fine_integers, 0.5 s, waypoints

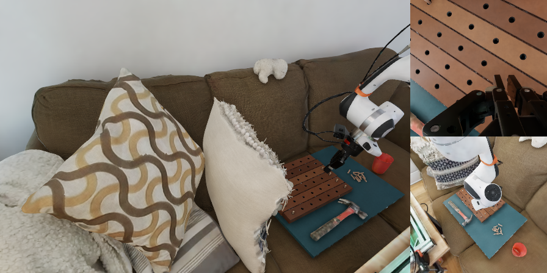R 469 -117 130, 15 42 -89, 55 -79 -28, 13. Camera 1 733 880, 70 -37 -60, -43 -90 5
46950,-11695,13041,-26307,-7542,-3822,1316

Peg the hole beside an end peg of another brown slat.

43338,-21793,13570,-29860,555,263,1296
